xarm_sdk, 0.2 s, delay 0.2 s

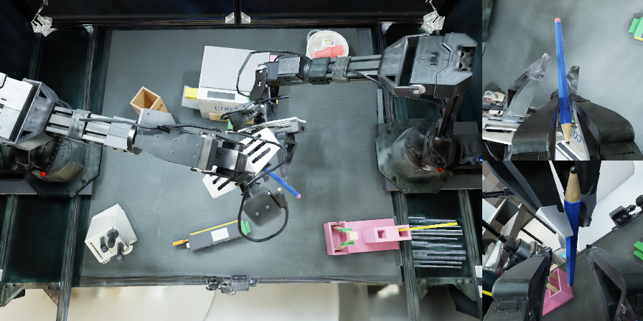R -90 -76 212, -99 -3 -11, 5 76 -65, 35. L -76 -45 250, 9 -42 -90, -51 76 -40, 10. Camera -236 -4 906, 25 0 -97, -1 -100 0
right.set_servo_cartesian([-89.5, -76.2, 212.1, -100.0, -48.9, 99.3])
right.set_gripper_position(499)
left.set_servo_cartesian([-76.4, -45.0, 249.9, -156.1, -8.3, -149.6])
left.set_gripper_position(138)

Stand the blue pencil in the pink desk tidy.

right.set_servo_cartesian([-89.7, -75.9, 212.4, -99.8, -49.2, 99.1])
right.set_gripper_position(0)
left.set_servo_cartesian([-75.7, -45.4, 249.8, -156.0, -8.4, -149.6])
left.set_gripper_position(0)
